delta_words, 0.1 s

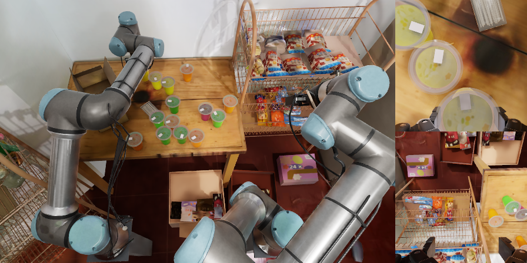R 347 657 470, -2 88 47, -100 -1 -3, 88. L -300 968 915, 0 100 0, -90 0 -44, 75. Camera 1066, 0 88 48, 100 0 0

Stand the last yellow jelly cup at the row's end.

L down 21 near 1 close 40
